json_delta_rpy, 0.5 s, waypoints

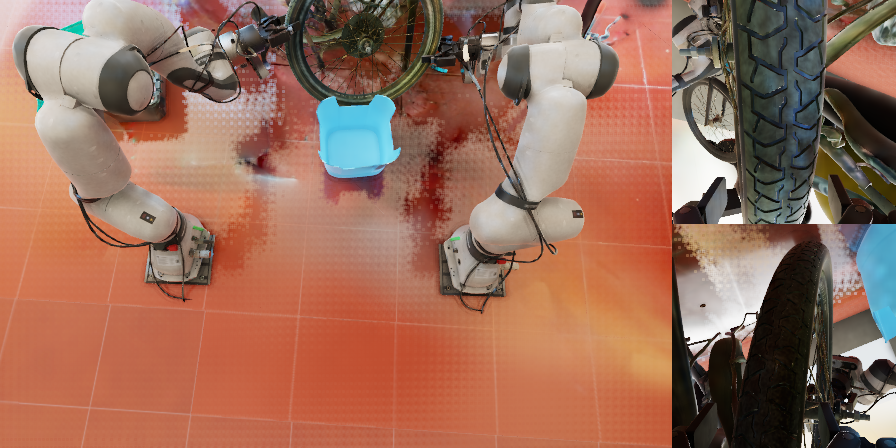R 616 -289 159, 0 98 -18, -92 7 38, 75. L 596 117 296, 49 -87 5, 80 42 -44, 76. Camera -228 -28 1201, 23 0 -97, 4 -100 1

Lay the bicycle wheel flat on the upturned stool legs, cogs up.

{"right": {"position": {"x": -1.0, "y": 0.9, "z": 0.5}, "grip": 0.06}, "left": {"position": {"x": 0.9, "y": -0.5, "z": -1.1}, "grip": 0.09}}
